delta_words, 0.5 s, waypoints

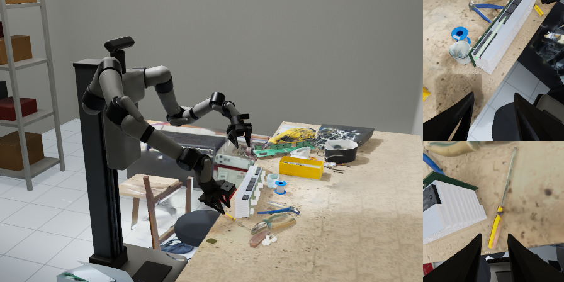R 49 791 1463, 54 84 2, -57 38 -73, 32. L 135 690 1837, 19 67 -72, -97 -1 -26, 49. Camera 833, 0 34 94, 100 0 0

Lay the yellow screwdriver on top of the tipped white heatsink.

R down 4 away 8 tipaway 0 open 1 L right 0 open 2
